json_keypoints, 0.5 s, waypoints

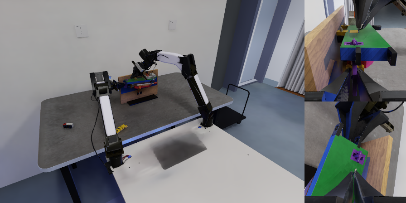R 476 -5 220, 34 66 -67, 75 24 62, 0. L 487 56 174, 3 -99 -11, -100 -3 -2, 9. Camera -577 430 666, 75 -43 -49, -50 -87 0
{"right": {"points": [435.4, -85.2, 299.6, 468.6, -7.9, 213.4, 483.5, -3.0, 225.8]}, "left": {"points": [483.8, 175.1, 187.4, 473.2, 55.5, 173.5, 501.7, 56.3, 174.2]}}

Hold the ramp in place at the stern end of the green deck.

{"right": {"points": [399.7, -105.1, 310.0, 401.5, -41.6, 202.5, 459.1, -23.3, 236.7]}, "left": {"points": [463.0, 223.1, 207.2, 463.5, 103.2, 192.6, 491.1, 106.5, 193.4]}}
